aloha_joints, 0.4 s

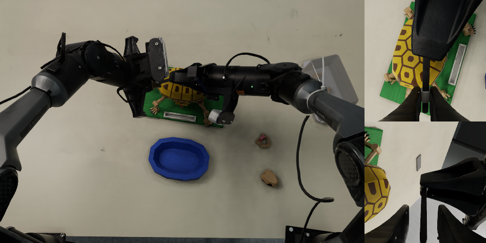R joints 20 107 -57 -83 -51 -61, 345 9 164, 23 89 -40, -22 45 87, 30. L joints -24 101 -70 -30 44 81, 346 63 145, 22 -45 -86, -98 -12 -18, 10. Camera 7 -7 865, 33 1 -94, 0 -100 -1
[-0.412, 1.762, -1.229, -0.522, 0.761, 1.416, 0.10, 0.349, 1.876, -1.003, -1.442, -0.899, -1.071, 0.30]

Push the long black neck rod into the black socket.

[-0.412, 1.762, -1.229, -0.522, 0.761, 1.416, 0.00, 0.369, 1.887, -1.006, -1.413, -0.886, -1.092, 0.26]
